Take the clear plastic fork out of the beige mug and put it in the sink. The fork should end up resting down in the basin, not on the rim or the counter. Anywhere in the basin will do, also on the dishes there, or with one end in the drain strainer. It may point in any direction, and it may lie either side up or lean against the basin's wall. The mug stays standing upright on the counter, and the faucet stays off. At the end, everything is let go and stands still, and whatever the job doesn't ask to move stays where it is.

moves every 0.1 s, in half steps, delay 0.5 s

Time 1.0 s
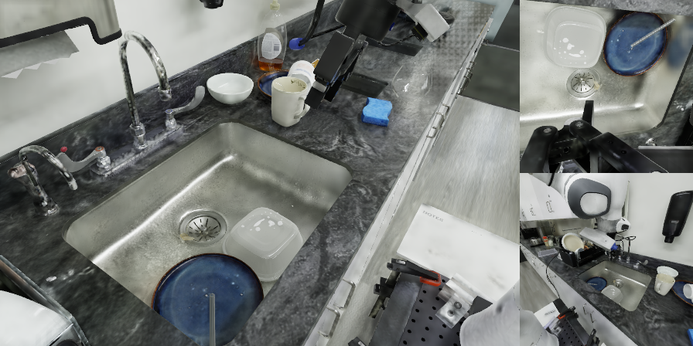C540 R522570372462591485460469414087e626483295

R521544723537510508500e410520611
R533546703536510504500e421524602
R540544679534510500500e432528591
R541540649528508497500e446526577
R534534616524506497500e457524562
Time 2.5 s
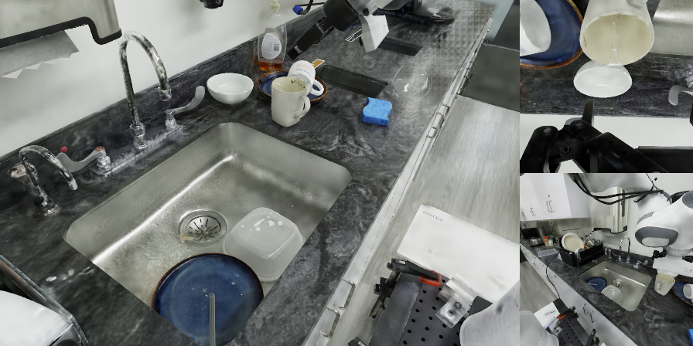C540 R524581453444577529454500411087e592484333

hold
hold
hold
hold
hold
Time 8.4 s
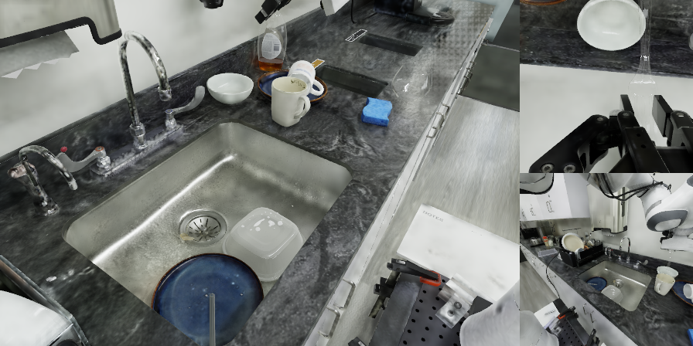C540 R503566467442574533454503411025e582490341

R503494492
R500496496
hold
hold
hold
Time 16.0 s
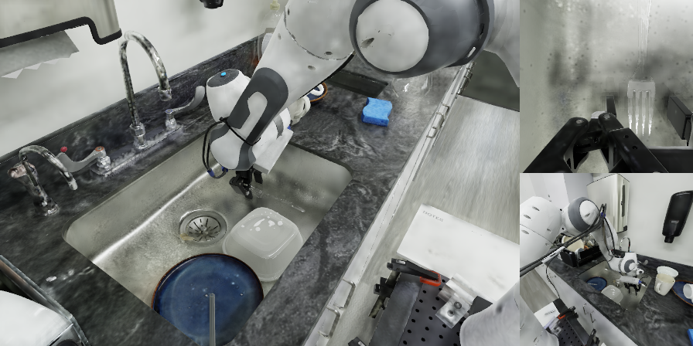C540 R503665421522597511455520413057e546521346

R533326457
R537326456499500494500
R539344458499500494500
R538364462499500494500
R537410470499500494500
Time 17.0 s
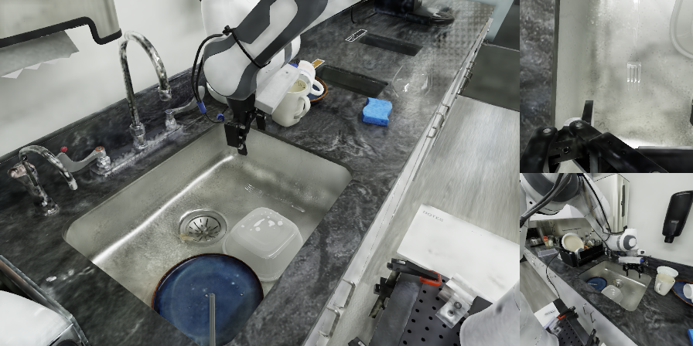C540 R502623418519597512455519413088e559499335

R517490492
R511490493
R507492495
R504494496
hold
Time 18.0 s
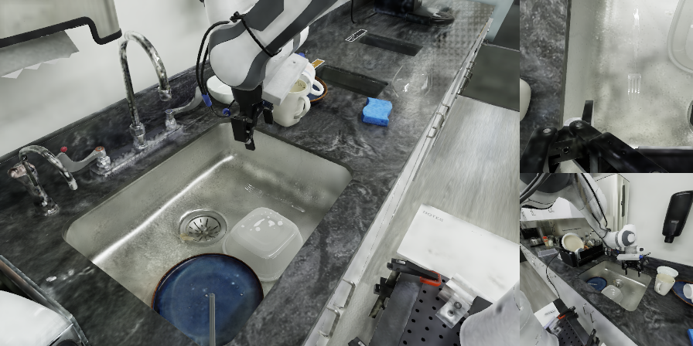C540 R506618415522597512456521413088e563496332

R496502502
R498502502
hold
R498502502
hold
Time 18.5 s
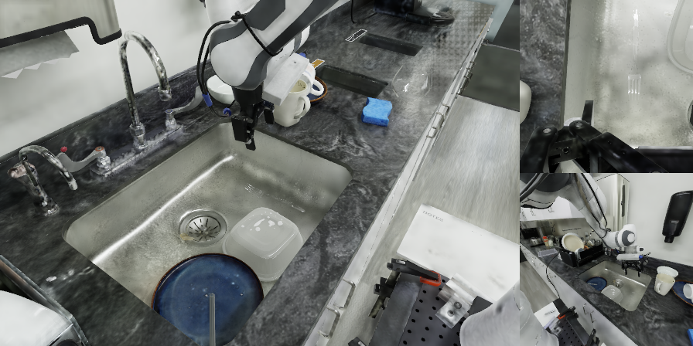C540 R506618415522597512455521413088e563495332

R498502504
R498502502
R498502502
R498502504
R498502504
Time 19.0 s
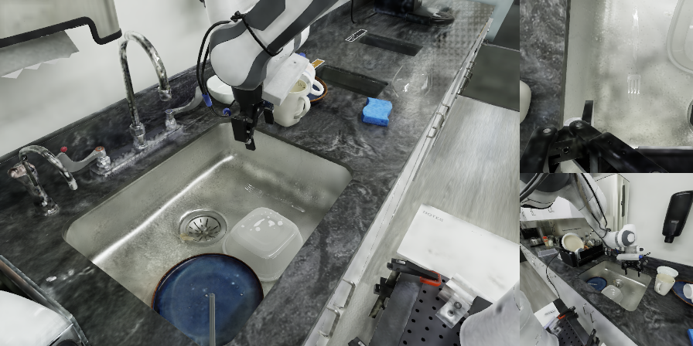C540 R506618415522597512456521413088e563495332

R498502504
R498502502
hold
R498500504
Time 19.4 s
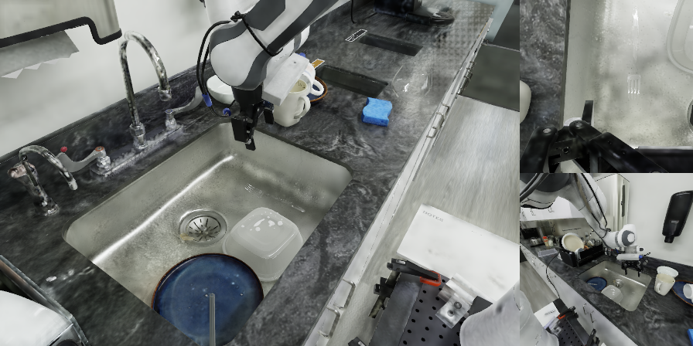C540 R506618415522597512456521413088e563495332

done
